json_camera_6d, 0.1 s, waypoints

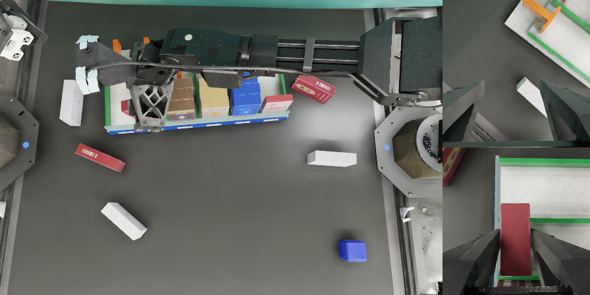R -169 -85 591, -51 25 82, -12 -97 22, 20. L -315 -202 502, 28 -11 95, 68 72 -12, 42. Camera 677, 4 -21 -98
{"right": {"position": [-0.169, -0.085, 0.591], "rotation": [-0.850, -0.012, -0.526, -0.120, -0.969, 0.216], "gripper": 0.020}, "left": {"position": [-0.315, -0.202, 0.502], "rotation": [0.675, -0.682, -0.283, 0.681, 0.723, -0.118], "gripper": 0.042}}

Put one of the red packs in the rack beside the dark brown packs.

{"right": {"position": [-0.152, -0.080, 0.596], "rotation": [-0.719, -0.056, -0.693, -0.131, -0.968, 0.214], "gripper": 0.007}, "left": {"position": [-0.316, -0.202, 0.502], "rotation": [0.676, -0.680, -0.285, 0.679, 0.725, -0.116], "gripper": 0.043}}
